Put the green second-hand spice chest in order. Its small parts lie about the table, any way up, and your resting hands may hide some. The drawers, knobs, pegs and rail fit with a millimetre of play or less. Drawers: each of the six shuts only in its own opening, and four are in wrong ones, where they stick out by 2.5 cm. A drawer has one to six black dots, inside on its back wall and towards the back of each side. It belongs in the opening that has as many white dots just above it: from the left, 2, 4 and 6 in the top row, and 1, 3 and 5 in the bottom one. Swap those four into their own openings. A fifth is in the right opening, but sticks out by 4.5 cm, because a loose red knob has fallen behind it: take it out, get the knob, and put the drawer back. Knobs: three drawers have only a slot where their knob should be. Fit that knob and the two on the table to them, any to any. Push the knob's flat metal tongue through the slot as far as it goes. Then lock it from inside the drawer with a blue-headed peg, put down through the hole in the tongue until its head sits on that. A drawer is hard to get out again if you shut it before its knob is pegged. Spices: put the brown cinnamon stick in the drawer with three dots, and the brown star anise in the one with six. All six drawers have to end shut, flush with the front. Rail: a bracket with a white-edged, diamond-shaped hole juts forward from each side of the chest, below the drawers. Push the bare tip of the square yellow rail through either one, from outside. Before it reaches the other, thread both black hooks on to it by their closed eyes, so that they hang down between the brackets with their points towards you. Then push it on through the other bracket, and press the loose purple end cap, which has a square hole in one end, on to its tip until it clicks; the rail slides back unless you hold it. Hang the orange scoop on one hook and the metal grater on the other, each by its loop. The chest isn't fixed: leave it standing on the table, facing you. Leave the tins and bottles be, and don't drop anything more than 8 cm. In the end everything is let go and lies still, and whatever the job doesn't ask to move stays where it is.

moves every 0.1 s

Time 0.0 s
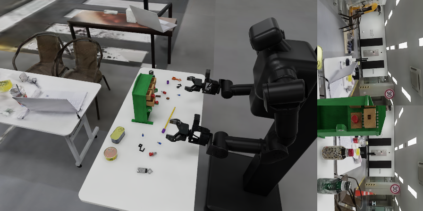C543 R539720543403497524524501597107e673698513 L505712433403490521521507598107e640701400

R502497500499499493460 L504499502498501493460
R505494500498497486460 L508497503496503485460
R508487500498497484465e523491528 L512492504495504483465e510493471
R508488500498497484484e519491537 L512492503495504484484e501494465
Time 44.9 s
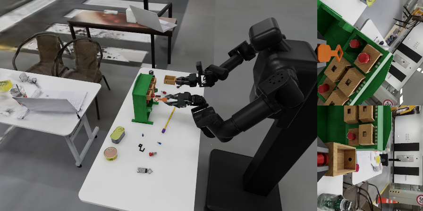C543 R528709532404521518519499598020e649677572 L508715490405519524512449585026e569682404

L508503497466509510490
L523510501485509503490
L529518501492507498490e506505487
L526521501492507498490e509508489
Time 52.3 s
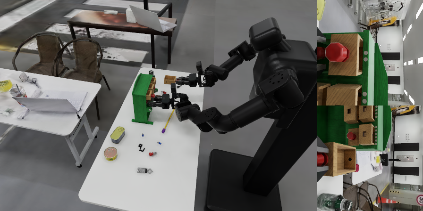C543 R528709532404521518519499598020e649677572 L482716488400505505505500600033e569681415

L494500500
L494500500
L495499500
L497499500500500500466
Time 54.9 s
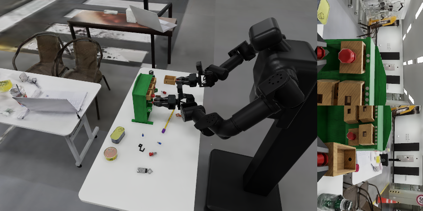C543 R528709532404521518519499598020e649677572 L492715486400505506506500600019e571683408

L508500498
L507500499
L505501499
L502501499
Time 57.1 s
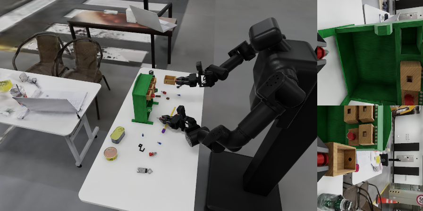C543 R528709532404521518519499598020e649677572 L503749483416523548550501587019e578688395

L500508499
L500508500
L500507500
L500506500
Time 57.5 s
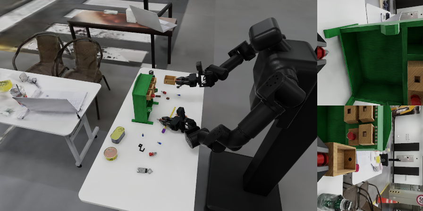C543 R528709532404521518519499598020e649677572 L503752483416524549550501587019e579689396

L499506500
L499505500
L499504500
L500502500501499500516
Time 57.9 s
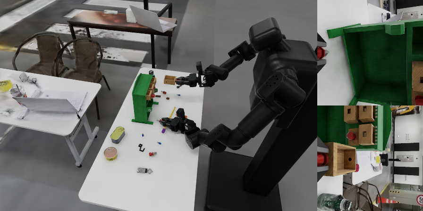C543 R528709532404521518519499598020e649677572 L503754483416524548550501587020e580690398

L500500500501499500516
L500500500500500500514
L499499500500500500505
hold
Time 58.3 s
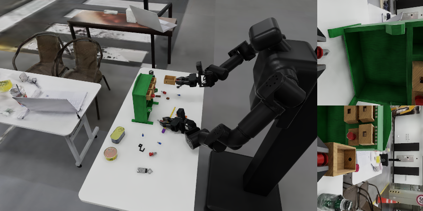C543 R528709532404521518519499598020e649677572 L503754483416524548550500587034e580690398

hold
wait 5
L500488500
L500476500
L506483497499500498505
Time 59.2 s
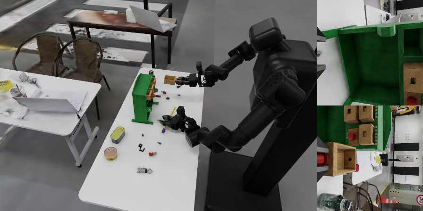C543 R528709532404521518519499598020e649677572 L503749482415524547549501587035e579688394

L512497495498501496505
L515506494498501495500
L511505494498500496500
L509504496498500497500
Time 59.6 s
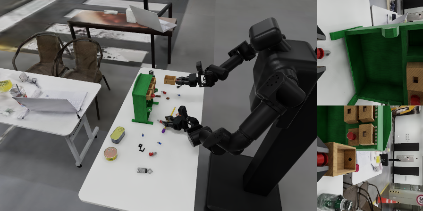C543 R528709532404521518519499598020e649677572 L508750480417531547549500587039e578686388

L508503497499500497500
L507503497499500497500
L507503496498500497500
L507503496498501497500
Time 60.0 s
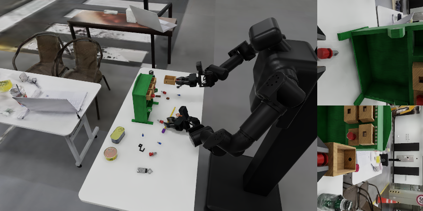C543 R528709532404521518519499598020e649677572 L510751479419535546549500587039e578685386

L506502498
L503501499
L502501500
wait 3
L494504504500499500500
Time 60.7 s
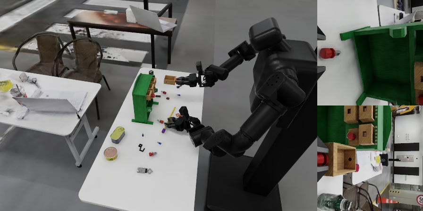C543 R528709532404521518519499598020e649677572 L511752478419536546550500587039e577685386

L489506507500498501500
L488506508
L490505506
L493503503
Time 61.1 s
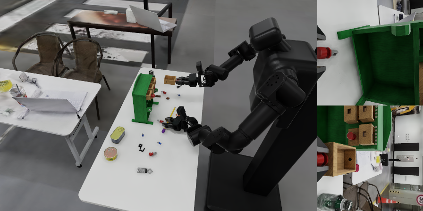C543 R528709532404521518519499598020e649677572 L507754481418535545549500587039e577687390

L494502503
L493503503
L493503504
L495502502
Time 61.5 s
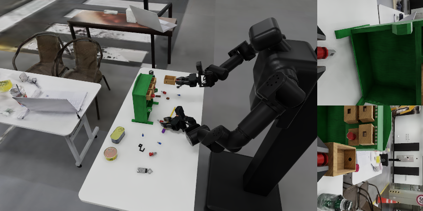C543 R528709532404521518519499598020e649677572 L505755482418535545549500587039e577687393

L496501502
L495502502
L496502502
L497501501
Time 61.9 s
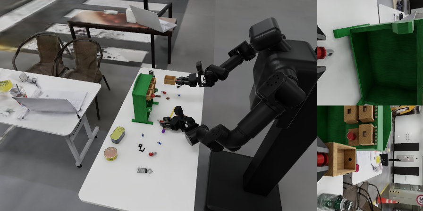C543 R528709532404521518519499598020e649677572 L504756483418535545549500587039e577687394

L498500500501499500461
L499500500501499500461
L500501500500499500473
L500501501500500500482
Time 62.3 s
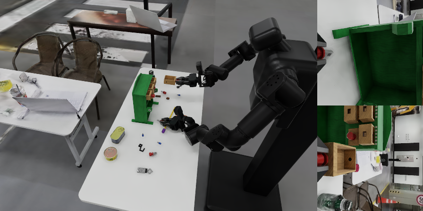C543 R528709532404521518519499598020e649677572 L503755483418535545548500588019e577687395

L500500500500500500482
L500500500500500500482
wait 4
R496491496500494495490 L500489500
R492481492500488489490 L500478500
R484482490502486489490 L498467504507498498490
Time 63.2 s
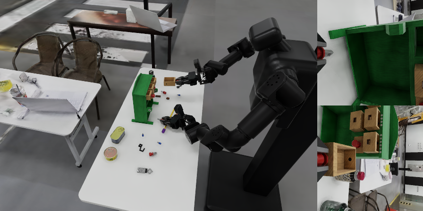C543 R527707529406533508508498600020e647673576 L504751483418536545547498588019e576686392

R479493488502487491490 L498462509513495496490
R484501491501492494490 L498472508511496497490
R486506492501492493490 L498473510512496497490
R487516488501488489490 L498470510514494495490
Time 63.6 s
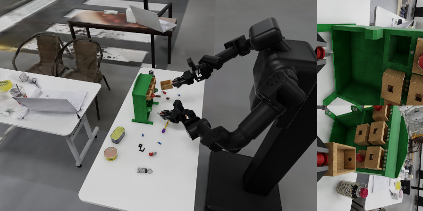C543 R522710524411545494492497600020e640670577 L503739486417533545540481589019e576685390

R488510493501491493490 L499473510511496496490
R488510495501492493490 L499473511511496497490
R490520492501489490490 L498469513514494496490e506506504
R491514495501492493490 L499474512512496497490e506506504
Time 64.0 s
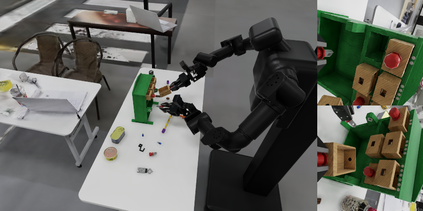C543 R518717521419556483477498597020e633669576 L502728491415530544533464587019e576686391

R493514497501492493490 L499475511512496496490
R495522496500489489490 L498470512513494495490
R495517499501492492490 L499472513511496497490
R495504501501497498490 L499474512511497497490
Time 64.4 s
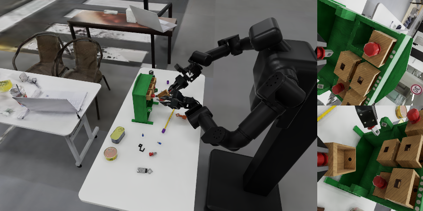C543 R517724520428565474466500594020e628668575 L502719495414528543525449582019e577687393

R498499500 L498476510512496496490
L498473513512496496490
L499485507506497498490
L499487505505498499490e505505507
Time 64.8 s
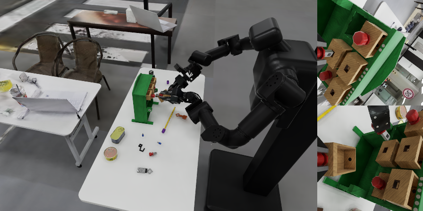C543 R516723520428564474466500594020e627668575 L501711498414527543519439577019e578688397

L499487506506498499490e505505507
L500486506506498498490
L499488505505498498490
L498490504504498499490
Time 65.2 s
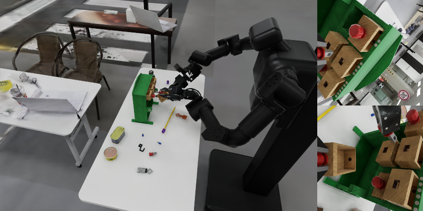C543 R516723520428565474466500594020e627668575 L501707501413526542516433573020e579689399

L499491504504498499490
L499492503504498499490
L499492503504499499490
L499493503503499499490
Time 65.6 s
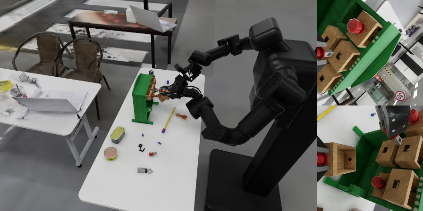C543 R516723520428565474466500594020e627668575 L501705502413525542513430570020e579690401

L499494501
L500497501
L499498500
L499498500
L499498499
hold
L498498500501499501490
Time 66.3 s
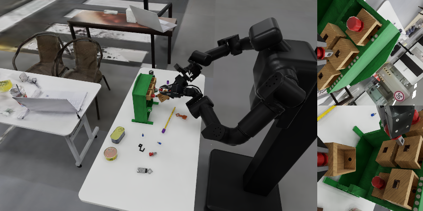C543 R516723520428565474466500594020e627668575 L501704502412525541512429569020e579690401

L496499501
L494500502
L493499501
L494499501
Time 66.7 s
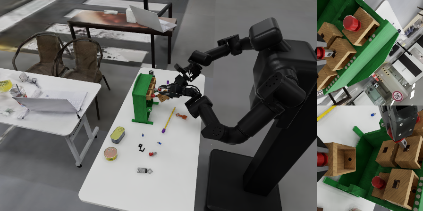C543 R516723520428565474466500594020e627668575 L499703502412524541512429569020e579689402

L497499501
hold
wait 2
L499500501500500500509
L498500501
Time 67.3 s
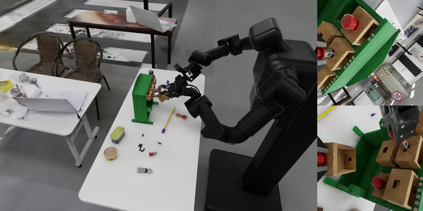C543 R516723520428565474466500594020e627668575 L498703503412524541512429569020e578689403

L497500501
L497500501
L495500501
L493500502
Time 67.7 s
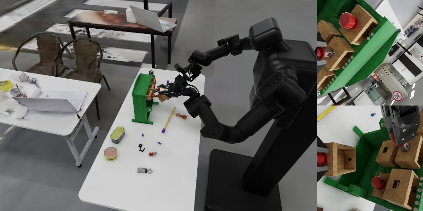C543 R516723520428565474466500594020e627668575 L497703503412524541512429569020e578689403

L495499501
L498499500
hold
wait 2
L497500500
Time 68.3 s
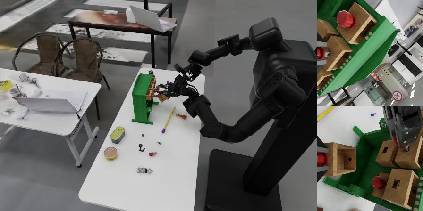C543 R516723520428565474466500594020e627668575 L496703503412524541512429569020e577689404

L494500501
L492500501
L492500502
L495500501
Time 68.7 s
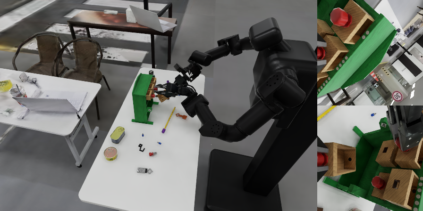C543 R516723520428565474466500594020e627668575 L493703504412524541512429569020e577688405

L496500501
L495500501
L496500501500500500514
L498500500500500500507
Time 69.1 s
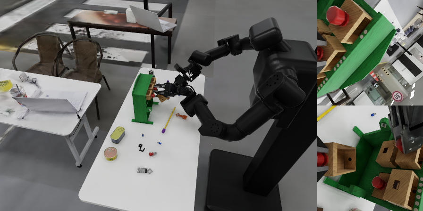C543 R516723520428565474466500594020e627668575 L492703504412524541512429569023e576688406

hold
hold
hold
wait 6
R500500496500502501490 L513500498
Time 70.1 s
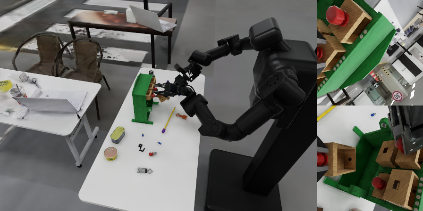C543 R516723520428564475466499594020e627669575 L492703504412524541512429569027e576688405

R499499492500503502490 L526500495
R500499487499503503490 L526509485497500494500
R500498487499503503490 L519518475494500487500
R501499491 L509512480496500491500
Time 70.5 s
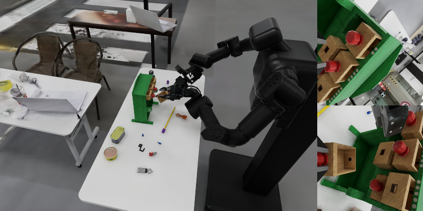C543 R516723517425562478470499596020e628671573 L500707497415535539505431572027e578688397

R500498491499502502490 L504511480496500491500
R499498492499503503490 L504518474494500487500
R501499491499502502490 L500512477495500491500
R501499492499502502490 L499512478495500491500
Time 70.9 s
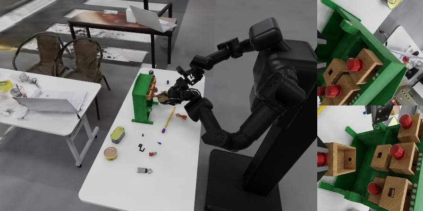C543 R516723515423560480473498596020e628672572 L502713490421548537496436576027e577686390

R500498491499503503490 L501517473494500487500
R501499491 L498511476496499491500
R501499491499502502490 L498511478496500491500
R499498491500503502490 L500518474494500487500
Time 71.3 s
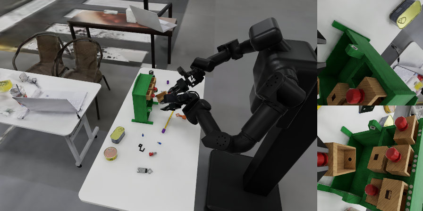C543 R515722512419557483478498597020e628675570 L503721480432566533485444581027e576683384

R500499491 L496512476494499491500
R500499490499501502490 L496511478495500491500
R500499491499503503490 L498517474494500487500e499495490
R501500491 L495513475495499491500e500497492
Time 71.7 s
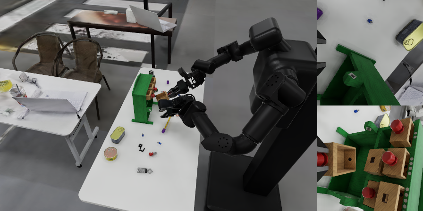C543 R515721510417554485481497598020e628677568 L502726471443577528478453585027e575680380

R501500490499502502490 L496513476495499490500
R500499491500503503490 L499520472493500487500
R501500491 L495512476495499491500
R501499491499501501490 L495512476495499491500
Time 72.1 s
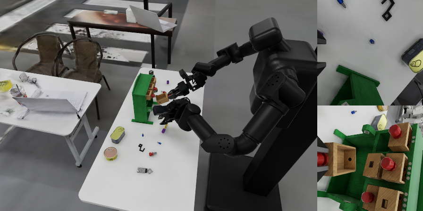C543 R515721507416552488484497599020e628679566 L502733461456587522471463588027e573677377

R500498491499503503490 L497518472494500487500
R500498491499502502490 L495514475494499491500
R501501490499502501490 L494513476494499491500
R499499492500503502490 L498517474494500487500
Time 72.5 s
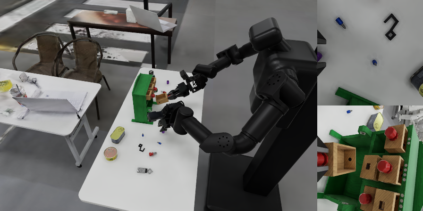C543 R514720504413549491488497599020e627681564 L502740452472595515466476591027e570675377

R500499492 L495513477495500490500
R500500492499502502490 L495513477495500490500
R499499492500503503490 L497518473493500487500
R501501492 L496514477494499491500
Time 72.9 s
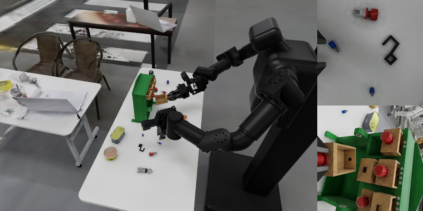C543 R514720501412546494491496600020e627683561 L501746442488599507463488592027e566671380

R500500492499502502490 L497505490495522499500
R499499492499504503490 L500501498494546502500
R500500488499504503490 L496498496493553504500
R500500487499503502490 L495496497493554504500
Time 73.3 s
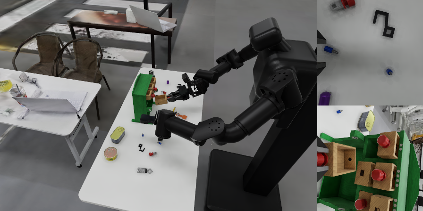C543 R513719498410543498496497600020e627686557 L502748441490599508525495597027e559663385

R499500488499503502490 L496496497492554504500
R497499490499504503490e500510484 L496495498492554504500
R497500489499504503490e500510483 L497496499493556504500
R498500489499504503490 L499497498492560505500
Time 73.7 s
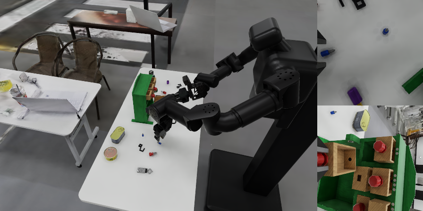C543 R512718495408539502501497600020e626689552 L500747441489599508582504557027e552652390

R498499490499504503490 L500498497491564505500
R498500489499504503490 L503499495491565504500
R498500489499503503490 L504501493491559504500e499480487
R498500489499503502490 L501501492492555504500e501487488
